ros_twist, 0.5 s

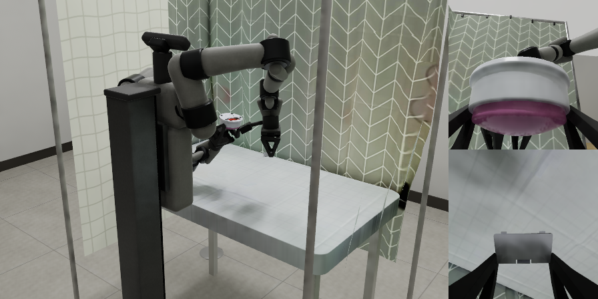R 329 -176 203, -1 -7 -100, 84 54 -5, 49. L 319 2 272, -4 -64 77, -100 8 1, 79. Camera -1063 -1126 824, 72 60 -34, 64 -77 0

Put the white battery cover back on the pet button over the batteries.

right_twist: {linear: {x: -0.018, y: 0.080, z: 0.208}, angular: {x: -0.10, y: -0.01, z: -0.71}}
right_gripper: {position: 0.044}
left_twist: {linear: {x: 0.000, y: 0.000, z: -0.001}, angular: {x: 0.00, y: 0.00, z: 0.00}}
left_gripper: {position: 0.067}
